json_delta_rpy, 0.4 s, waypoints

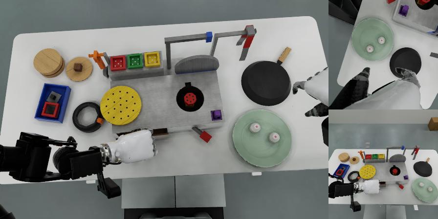R 349 -332 210, 3 17 -99, 93 36 9, 51, tips 0 115 196, 2 182 210, -15 120 160, -37 126 155, -58 132 150. L 278 79 44, 13 -9 -99, 7 -99 10, 8, tips 6 112 199, 7 157 212, 18 115 159, 40 119 155, 62 123 151. Camera 146 -8 861, 30 2 -95, -5 -100 -4

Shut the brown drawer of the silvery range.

{"right": {"grip": 0.57, "thumb": {"thumb_x": 0.0, "thumb_y": 0.1, "thumb_z": 0.0}, "index": {"index_x": 0.0, "index_y": -0.2, "index_z": 0.0}, "little": {"little_x": 0.0, "little_y": 0.0, "little_z": -0.1}}, "left": {"position": {"x": 18.0, "y": 1.8, "z": 0.0}, "rotation": {"roll": -0.1, "pitch": -0.7, "yaw": 0.9}, "grip": 0.07, "thumb": {"thumb_x": 0.0, "thumb_y": -0.1, "thumb_z": 0.0}}}
